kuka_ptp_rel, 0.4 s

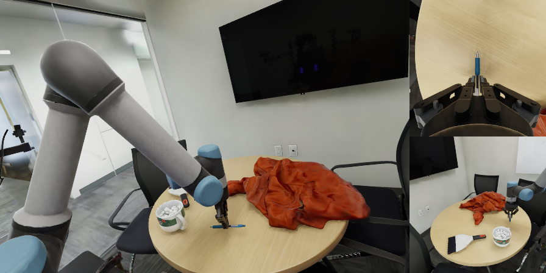R joints -210 -59 120 -150 -90 -140, 504 -139 54, -1 1 -100, 94 34 -1, 10. Camera -19 -514 561, 79 56 -25, 52 -82 -23

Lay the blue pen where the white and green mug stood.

PTP_REL {A1 0.02, A2 0.07, A3 -0.05, A4 -0.03, A5 0.00, A6 0.02}
GRIP(0.2)
